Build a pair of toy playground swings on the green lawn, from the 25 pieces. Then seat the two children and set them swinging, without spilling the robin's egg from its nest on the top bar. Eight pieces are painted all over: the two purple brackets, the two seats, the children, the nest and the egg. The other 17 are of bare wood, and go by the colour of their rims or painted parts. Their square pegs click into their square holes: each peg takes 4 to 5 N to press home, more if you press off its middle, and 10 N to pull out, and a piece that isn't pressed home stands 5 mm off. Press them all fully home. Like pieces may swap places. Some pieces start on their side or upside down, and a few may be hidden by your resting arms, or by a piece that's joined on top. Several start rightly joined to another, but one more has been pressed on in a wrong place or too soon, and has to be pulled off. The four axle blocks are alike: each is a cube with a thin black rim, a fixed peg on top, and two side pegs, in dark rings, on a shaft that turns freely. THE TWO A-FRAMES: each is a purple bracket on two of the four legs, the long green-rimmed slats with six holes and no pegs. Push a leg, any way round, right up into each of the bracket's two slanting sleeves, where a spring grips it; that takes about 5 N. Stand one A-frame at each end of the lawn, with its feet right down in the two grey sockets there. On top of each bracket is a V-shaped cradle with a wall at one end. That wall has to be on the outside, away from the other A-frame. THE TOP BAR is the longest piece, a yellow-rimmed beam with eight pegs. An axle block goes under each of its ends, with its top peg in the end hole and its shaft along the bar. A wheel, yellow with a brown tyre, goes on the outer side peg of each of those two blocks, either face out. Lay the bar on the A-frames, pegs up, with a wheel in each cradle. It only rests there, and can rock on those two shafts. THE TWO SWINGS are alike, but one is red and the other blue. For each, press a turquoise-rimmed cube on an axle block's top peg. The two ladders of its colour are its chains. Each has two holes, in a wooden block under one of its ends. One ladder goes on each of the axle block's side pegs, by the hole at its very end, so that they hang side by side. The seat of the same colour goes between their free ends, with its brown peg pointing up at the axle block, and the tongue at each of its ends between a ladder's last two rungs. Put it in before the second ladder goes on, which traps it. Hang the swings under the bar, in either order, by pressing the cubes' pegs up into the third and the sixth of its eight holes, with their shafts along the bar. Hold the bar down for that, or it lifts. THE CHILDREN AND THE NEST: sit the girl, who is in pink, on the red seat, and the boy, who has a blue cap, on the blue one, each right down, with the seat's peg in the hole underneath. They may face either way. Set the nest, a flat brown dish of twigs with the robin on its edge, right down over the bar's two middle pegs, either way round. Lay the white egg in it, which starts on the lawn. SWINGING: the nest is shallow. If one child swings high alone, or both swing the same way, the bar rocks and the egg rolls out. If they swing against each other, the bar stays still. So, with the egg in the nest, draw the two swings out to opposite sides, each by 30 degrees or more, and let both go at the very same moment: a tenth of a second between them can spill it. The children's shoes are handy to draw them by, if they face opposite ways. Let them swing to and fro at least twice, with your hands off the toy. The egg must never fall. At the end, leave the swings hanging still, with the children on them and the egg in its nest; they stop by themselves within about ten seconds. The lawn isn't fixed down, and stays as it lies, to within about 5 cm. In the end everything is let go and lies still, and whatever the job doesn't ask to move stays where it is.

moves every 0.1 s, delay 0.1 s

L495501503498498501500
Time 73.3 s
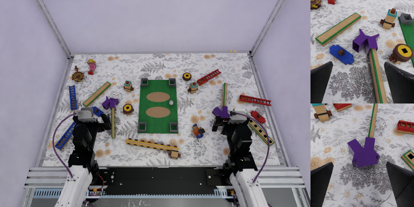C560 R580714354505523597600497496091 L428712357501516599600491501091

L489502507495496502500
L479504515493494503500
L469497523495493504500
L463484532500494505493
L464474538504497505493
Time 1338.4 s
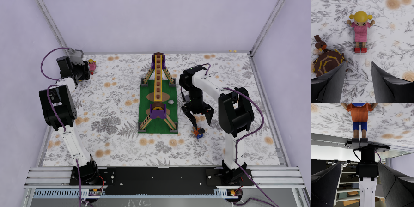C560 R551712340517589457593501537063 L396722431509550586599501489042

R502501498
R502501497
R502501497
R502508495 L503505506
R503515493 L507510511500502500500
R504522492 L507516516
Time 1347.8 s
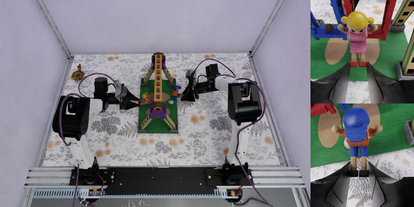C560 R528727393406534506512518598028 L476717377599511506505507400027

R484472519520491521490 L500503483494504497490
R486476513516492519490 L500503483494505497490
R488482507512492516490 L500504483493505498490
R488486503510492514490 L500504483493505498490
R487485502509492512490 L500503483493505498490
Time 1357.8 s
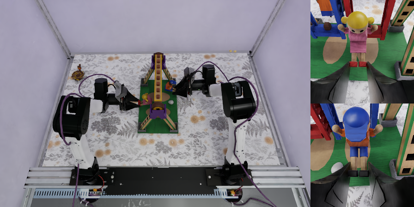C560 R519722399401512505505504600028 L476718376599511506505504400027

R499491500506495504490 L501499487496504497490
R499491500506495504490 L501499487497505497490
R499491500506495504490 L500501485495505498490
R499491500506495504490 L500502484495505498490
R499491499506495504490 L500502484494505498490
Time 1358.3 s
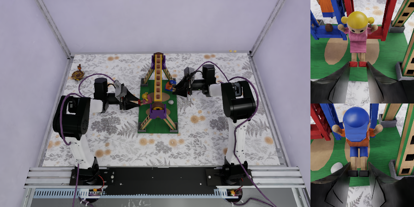C560 R519722399401512505505504600028 L476718376599511506506505400027

R499492499506495503490 L500500485496505498490
R499492499505495503490 L500500486496505498490
R499492499505495503490 L501499486496504497490
R499491500506495504490 L501497487497504497490
R499490500506495504490 L501497488497504497490
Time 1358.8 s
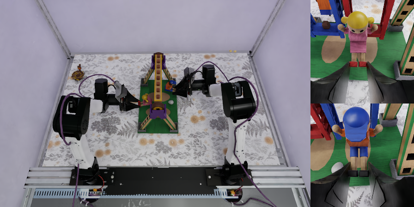C560 R519723399401512505505505600028 L476718376599511506506505400027

R499490501507495504490 L500500486496505498490
R499491500506495504490 L500501485495505498490
R499491500506495504490 L500501485494505498490
R499490500506495504490 L501499486496504497490
R499491500506495504490 L501498487496504497490
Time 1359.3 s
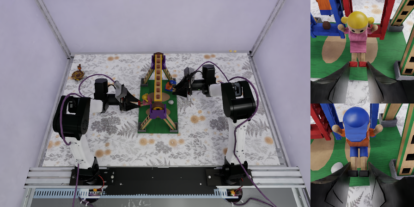C560 R519722399401512505505504600028 L476718375599511506505504400027

R499491500506495504490 L501498488497504497490
R499491500506495504490 L500500485495505498490
R499491500506495504490 L500501484495505498490
R499491499506495504490 L500502484494505498490
R499491499506495504490 L501499486496505497490
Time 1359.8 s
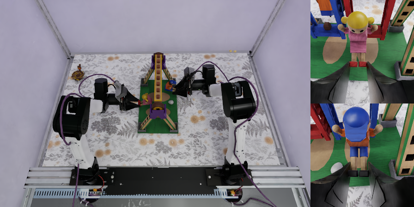C560 R519722399401512505505504600028 L476718376599511506505504400027

R499492499506495503490 L501498487496504497490
R499492499505495503490 L501498487497504497490
R499492499505495503490 L501499486496505498490
R499491500506495504490 L500501485495505498490
R499491500506495504490 L500502484494505498490
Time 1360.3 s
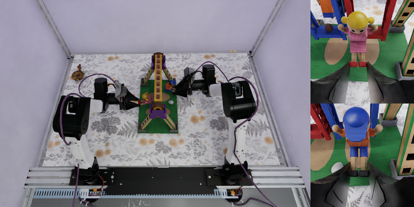C560 R519723399401512505505505600028 L476718376599511506505505400027

R499490500507495504490 L501499486496505497490
R499491500506495504490 L501498487496504497490
R499491500506495504490 L501498487497504497490
R499491500506495504490 L500499486496505498490
R499491500506495504490 L500501485495505498490
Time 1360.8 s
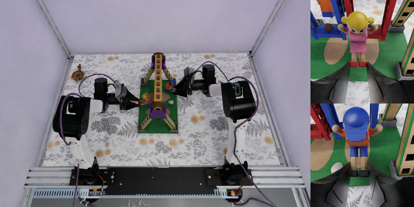C560 R519722399401512505505504600028 L476717376599510506506506400027

R499491499506495504490 L500502484494505498490
R499492499506495503490 L501499487496504497490
R499492499505495503490 L501498487497504497490
R499492499505495503490 L501498487497504497490
R499491500506495504490 L500501485495505498490
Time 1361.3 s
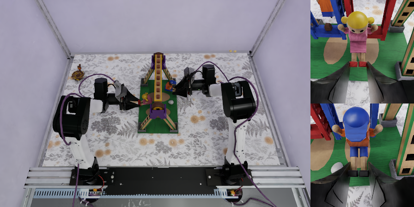C560 R519723399401512505505505600028 L476717376599510506506506400027

R499490500507495504490 L500502484494505498490
R498490501507495504490 L500502484494505498490
R499490500506495504490 L501500486496505498490
R499490500506495504490 L501499486496505497490
R499491500506495504490 L501498487496504497490
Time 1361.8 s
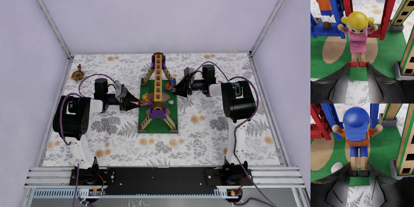C560 R519723399401512505505504600028 L476718376599511506505504400027

R499491500506495504490 L501498487497504497490
R499491500506495504490 L500499486496505497490
R499491500506495504490 L500501485495505498490
R499491500506495504490 L500502484494505498490
R499491499506495504490 L500501485495505498490
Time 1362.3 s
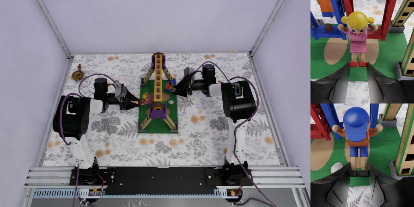C560 R519722399401512505505504600028 L476718376599511506505505400027

R499491499505495504490 L500500486496504498490
R499492499505495503490 L501499487496504497490
R499492499505495503490 L501499487496504497490
R499492499505495503490 L501499487497504497490
R499491500506495504490 L500501485495505498490
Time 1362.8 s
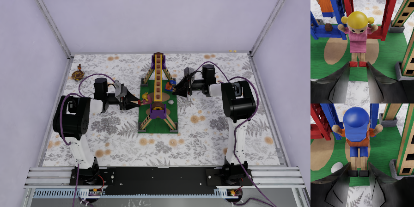C560 R519723399401512505505505600028 L476717376599510506506506400027

R499490501507495504490 L500503484494505498490
R498490501507495504490 L500503483494505498490
R499490500507495504490 L500501485495505498490
R499490500506495504490 L500500485496505498490
R499491500506495504490 L500500486496505498490
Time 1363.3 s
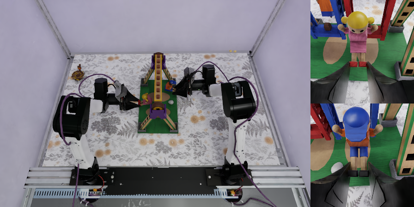C560 R519722399401512505505504600028 L476718376599511506505504400028

R499491500506495504490 L501499487496504497490
R499491500506495504490 L501497488497504497490
R499491500506495504490 L501497488497504497490
R499491500506495504490 L500500486496505498490
R499491499506495504490 L500501485495505498490
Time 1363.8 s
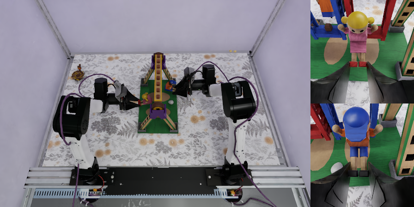C560 R519722399401512505505504600028 L476718376599510506506506400028

R499492499506495503490 L500501485495505498490
R499492499505495503490 L501499486496504497490
R499492499505495503490 L501498487496504497490
R499491500506495504490 L501498487497504497490
R499490500506495504490 L500500485495505498490
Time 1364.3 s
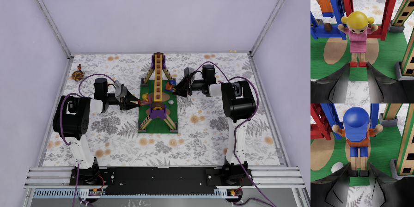C560 R519723399401512505505505600028 L476717376599510506506506400028

R498490501507495504490 L500502484495505498490
R499490500506495504490 L500502484494505498490
R499490500506495504490 L501499486496504498490
R499491500506495504490 L501499487496504497490
R499491500506495504490 L501499487496504497490
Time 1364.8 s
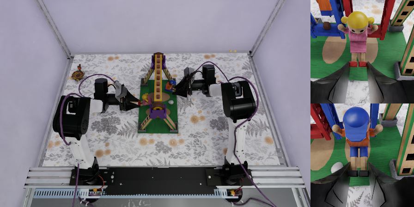C560 R519723399401512505505504600028 L476718376599511506505505400028

R499491500506495504490 L500499486496504497490
R499491500506495504490 L500501485495505498490
R499491500506495504490 L500503484494505498490
R499492500505496503490 L500503483494505498490
R499492500505497503490 L500501485495505498490
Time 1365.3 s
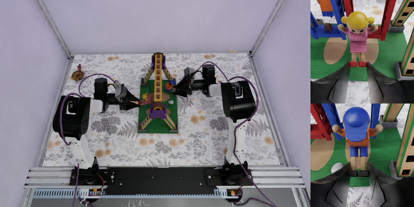C560 R519722399401511504504503600028 L476718376599511506506505400028

R499493501504497502490 L500500486496505498490
R499493500504497502490 L500500486496504498490
R500494500503497502490 L501498487496504497490
R500494500504497502490 L501497488497504497490
R500494500504497502490 L501498487497504497490
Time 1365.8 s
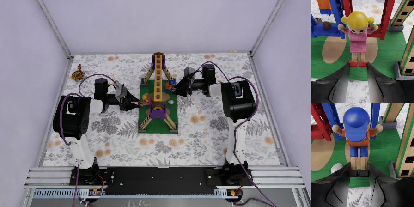C560 R519722399401511504504502600028 L476718376599511506505505400028

R499494500504497502490 L500500486496505498490
R500494500503497502490 L500501485495505498490
R499493500504497502490 L500502484494505498490
R499494500504497502490 L501499486495504498490
R499494500504497502490 L501498487496504497490
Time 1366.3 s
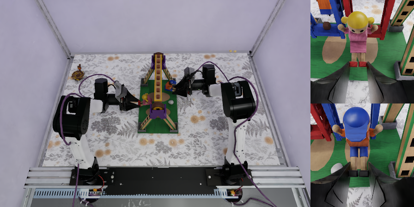C560 R519722399401511504504502600028 L476718376599511506505504400028

R500494500504497502490 L501498487496504497490
R500494500504497502490 L501498487497504497490
R500494500504497502490 L500501485496505498490
R499494500504497502490 L500502484495505498490
R499494500504497502490 L500503484494505498490
